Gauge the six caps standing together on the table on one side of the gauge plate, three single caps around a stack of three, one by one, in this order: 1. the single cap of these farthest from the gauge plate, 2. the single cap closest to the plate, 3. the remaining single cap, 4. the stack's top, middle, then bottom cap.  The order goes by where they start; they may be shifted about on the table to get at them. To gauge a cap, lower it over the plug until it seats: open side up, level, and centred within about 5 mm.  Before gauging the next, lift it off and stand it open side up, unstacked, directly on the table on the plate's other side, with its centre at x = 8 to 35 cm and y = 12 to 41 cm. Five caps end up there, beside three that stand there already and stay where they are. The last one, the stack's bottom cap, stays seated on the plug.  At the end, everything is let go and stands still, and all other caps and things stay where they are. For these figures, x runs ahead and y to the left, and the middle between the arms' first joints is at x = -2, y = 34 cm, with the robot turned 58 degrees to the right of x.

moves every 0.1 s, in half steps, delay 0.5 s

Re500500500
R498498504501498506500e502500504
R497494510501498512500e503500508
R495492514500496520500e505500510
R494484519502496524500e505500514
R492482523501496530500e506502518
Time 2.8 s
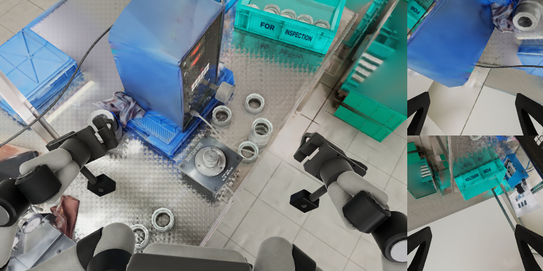C565 R565668322505561579417459537089e595700231 L442669332510562578412542478089e393700249

R492478527501494536500e508502519
R492472529504494542500e508502521
R495468533502494546500e508502523
R495464537502494546500e508500527
R498460542500496550500e509500531
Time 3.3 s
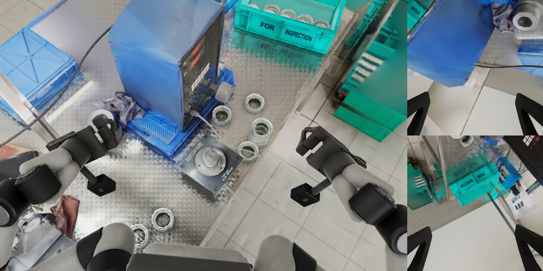C565 R564667325495562579422448535089e596700233 L442669332510562578412542478089e393700249

R500458544501496554500e509500533
R502456548501496556500e509500533
R506456552499498556500e509498535
R509458557495498559500e509496539
R509460561493500559500e508494542
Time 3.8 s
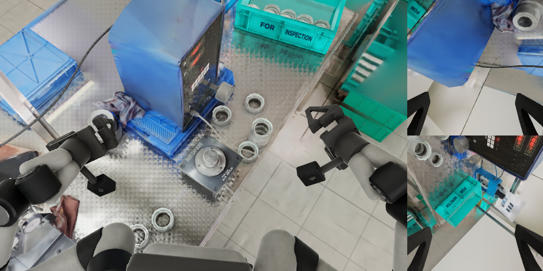C565 R562661335466554577448421532089e598700240 L442669332510562578412542478089e393700249

R510466565491502559500e508492542
R508472568489502557500e506490542
R508482572485504556500e506488544
R506492576480506552500e504486544
R500500574478506548500e502484544
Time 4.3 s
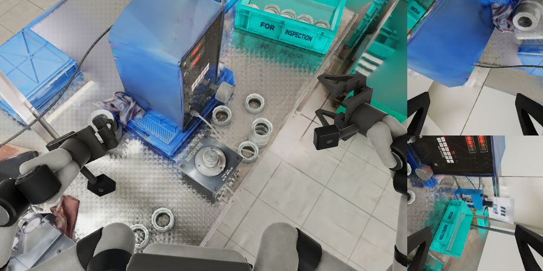C565 R563653350442534574493407536089e600700249 L442669332510562578412542478089e393700249

R494512575476508546500e502484542
R486524573474508542500e500482542
R478538570469508537500e497478540
R473548565467510531500e497476540
R465554555464510525500e495476539
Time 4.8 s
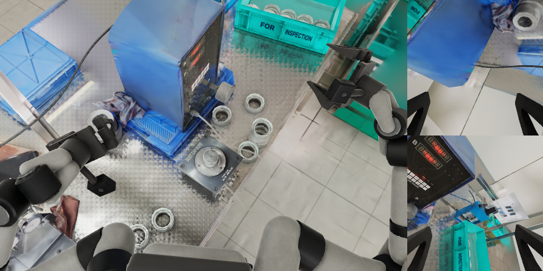C565 R564653367434518573532419549089e602698258 L442669332510562578412542478089e393700249

R458564548462510519500e493474537
R455572538461510513500e493474535
R454578526463508509500e493472531
R453582514464508505500e492472527
R456588504462508499500e492474525
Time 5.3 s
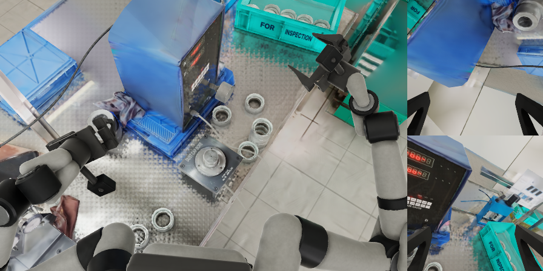C565 R559665385434517574559451564089e601693268 L442669332510562578412542478089e393700249

R459586493463508495500e490474525
R465580487467506491500e490474521
R468578479469506489500e492474519
R476576472469506487500e491474517
R479570468473504486500e491476515
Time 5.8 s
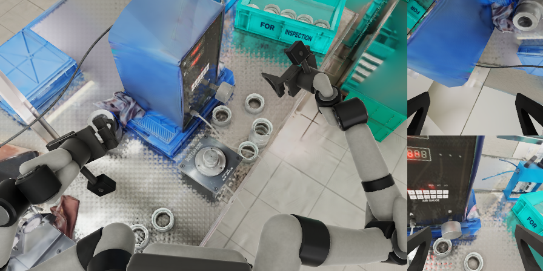C565 R547688392438537569568481571089e599687275 L442669332510562578412542478089e393700249

R487562469477504486500e491478513
R491554469479504486500e493480511
R495546468481502486500e493482509
R498536472485502487500e495486508
R500528478487502489500e495488506
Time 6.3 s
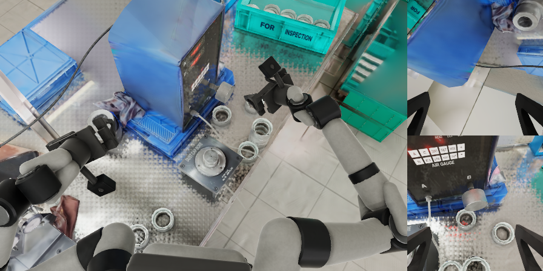C565 R539711386446561557570496571089e597681280 L442669332510562578412542478089e393700249

R501522484489502493500e496492504
R501512490494500497500e498494502
R502504496e500496500
R502502498
R504502500
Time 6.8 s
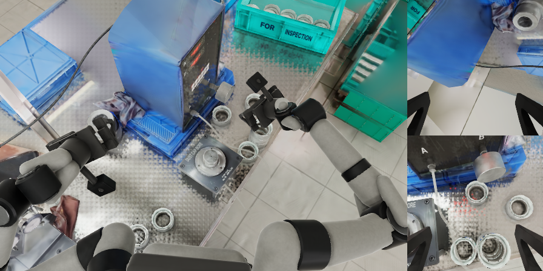C565 R537725378456577546572500570089e596677282 L442669332510562578412542478089e393700249

R504502498
R502502498
hold
hold
hold
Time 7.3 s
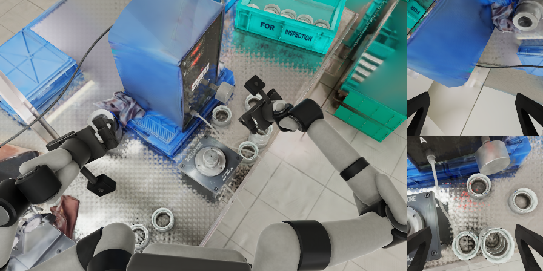C565 R537726377457578544572500570089e595677283 L442669332510562578412542478089e393700249

R505514514500504500500
R509528529502508500500
R512542541502512500500
R510552547502512500500
R510556549500512502500
R506554550502512502500
R506552552502512502500
R506550552502512502500
